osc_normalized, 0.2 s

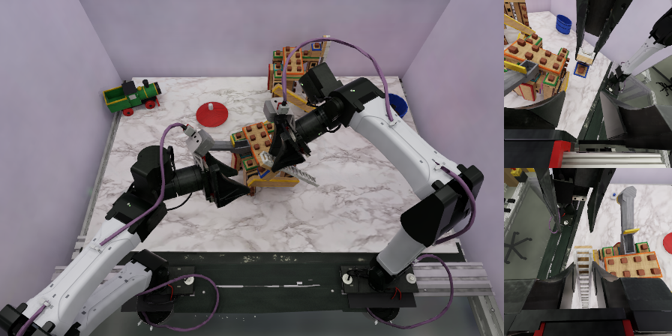R 233 -6 264, -30 83 -47, 95 25 -18, 31. L 192 76 250, 37 -92 -15, -81 -40 43, 71. Camera -107 49 848, 48 -1 -88, -1 -100 0

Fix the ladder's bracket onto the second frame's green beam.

[-0.001, 0.002, -0.003, -0.006, -0.003, -0.007, 1.00, 0.002, -0.037, -0.003, 0.003, -0.042, -0.041, -0.65]
